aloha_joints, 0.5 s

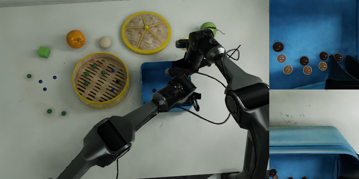R joints 13 131 -101 1 70 14, 423 -196 26, -8 0 -100, -2 -100 1, 3. L joints -55 143 -127 3 66 -46, 319 -147 23, 14 -15 -98, -18 -98 12, 22. Camera 56 34 855, 35 -1 -94, -7 -100 -1
[-0.961, 2.499, -2.220, 0.057, 1.156, -0.810, 0.22, 0.224, 2.289, -1.769, 0.017, 1.217, 0.242, 0.03]

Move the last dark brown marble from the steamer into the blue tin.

[-0.842, 2.272, -2.053, 0.017, 1.219, -0.592, 0.28, 0.224, 2.289, -1.769, 0.017, 1.217, 0.242, 0.00]
